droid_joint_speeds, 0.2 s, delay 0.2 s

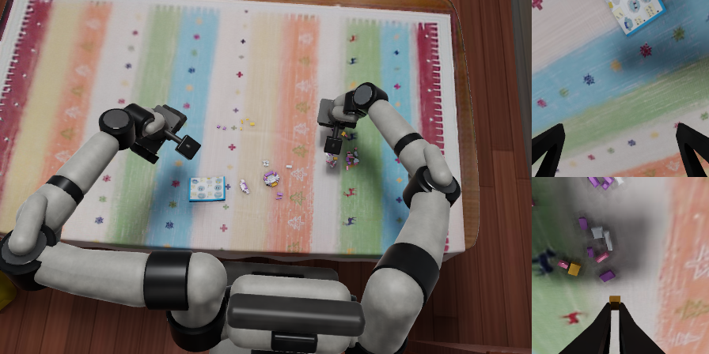R joints -57 21 -63 -59 -62 -45 -46, 530 -126 45, 18 -1 -98, 13 99 1, 6. L joints -60 82 -64 -112 -11 -7 -70, 388 306 184, 0 0 -100, -88 48 0, 89. Camera -4 39 1221, 29 1 -96, 5 -100 0

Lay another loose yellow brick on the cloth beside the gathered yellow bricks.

[0.03, -0.13, -0.03, -0.11, 0.27, 0.33, -0.29, 0.98, 0.00, 0.00, 0.00, 0.00, 0.00, 0.00, 0.00, 0.00]
